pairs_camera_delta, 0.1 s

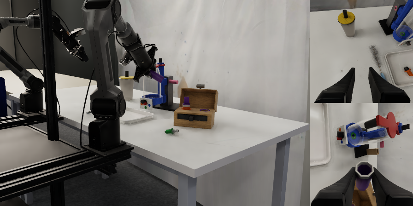R -17 -128 1336, 30 42 86, 47 -85 25, 28. L -340 -216 1531, 52 65 56, 59 19 -78, 25. Camera 349, 0 -98 -20

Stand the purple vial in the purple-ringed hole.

R: position x=+29 y=-6 z=-14 rotation rx=+6.5 ry=+6.7 rz=+7.5 grip=-28 | L: position x=+0 y=+0 z=+0 rotation rx=+0.0 ry=+0.1 rz=+0.0 grip=+1
